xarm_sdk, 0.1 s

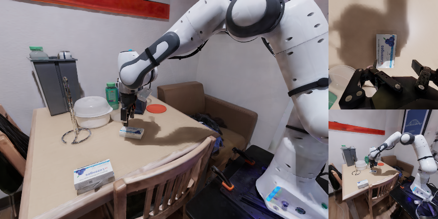R 630 255 91, 1 1 -100, -67 74 0, 87. Camera 15 572 481, 67 -61 -42, -65 -76 6
arm.set_servo_cartesian([629.7, 254.7, 90.9, 180.0, 0.6, -137.9])
arm.set_gripper_position(846)

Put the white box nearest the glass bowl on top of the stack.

arm.set_servo_cartesian([635.8, 248.2, 89.8, 180.0, 0.1, -139.3])
arm.set_gripper_position(850)
